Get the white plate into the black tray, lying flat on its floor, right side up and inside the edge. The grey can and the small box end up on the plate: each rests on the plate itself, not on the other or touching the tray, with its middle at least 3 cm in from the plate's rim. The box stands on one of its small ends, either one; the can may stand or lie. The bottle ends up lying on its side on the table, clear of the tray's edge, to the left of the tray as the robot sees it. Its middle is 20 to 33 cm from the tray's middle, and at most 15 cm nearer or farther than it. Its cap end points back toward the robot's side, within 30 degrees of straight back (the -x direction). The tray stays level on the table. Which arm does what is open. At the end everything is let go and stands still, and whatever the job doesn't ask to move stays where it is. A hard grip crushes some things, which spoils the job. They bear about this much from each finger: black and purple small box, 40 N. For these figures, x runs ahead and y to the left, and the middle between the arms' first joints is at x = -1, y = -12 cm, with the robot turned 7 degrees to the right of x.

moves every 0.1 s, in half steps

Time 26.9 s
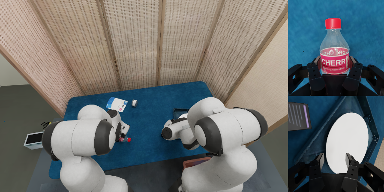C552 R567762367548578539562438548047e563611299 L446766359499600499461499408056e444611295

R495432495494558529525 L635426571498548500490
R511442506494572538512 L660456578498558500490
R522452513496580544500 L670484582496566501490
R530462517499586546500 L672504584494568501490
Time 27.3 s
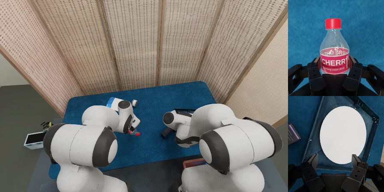C552 R566752367545586522583450524072e563608286 L466754369500600502439501421056e447609289

R531466523503588547500 L671520590492568503490
R530468527509586546500 L670530594492566503490
R528468528514586544500 L671534598490566502490
R526468528520584543500 L673534598490566502490
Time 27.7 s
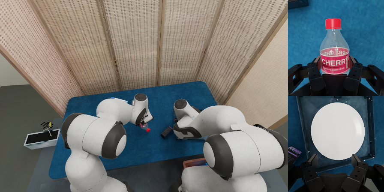C552 R571744371528595510594475476072e565607280 L492752382499600502414500449056e455614300

R526468526522584540500 L676534597492566501490
R523470524523578534500 L659546586492560501490
R520474517522572528500 L641562573492556501490
R515486506517554519500 L603574554492540499490
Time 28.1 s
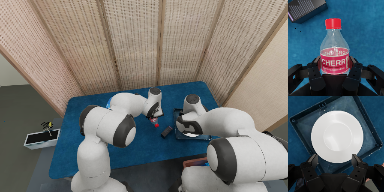C552 R575738376517597514581494442072e567607276 L512754393499600502403500475056e462622311

R511496494510542514500 L573578537492526497490
R506506489505526509500 L545564521494516497490
R502510488501518508500 L530546513494510499490
R499510490499512506500 L525528508496506499490
